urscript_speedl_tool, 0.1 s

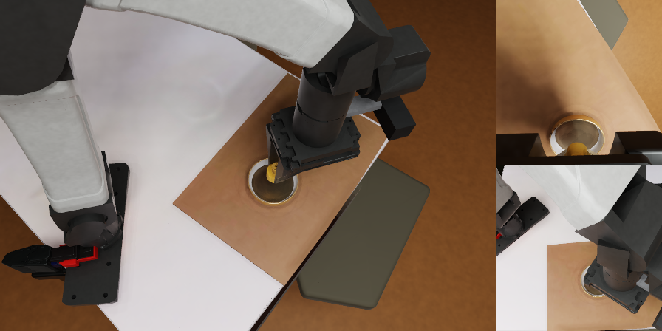R 41 491 244, 0 100 0, 28 0 -96, 21. Camera 536, 0 89 45, 100 -1 0

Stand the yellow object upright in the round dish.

speedl(in_tool([0.006, -0.005, 0.044, 0.00, 0.00, 0.00]), a=5)
rq_move(255)
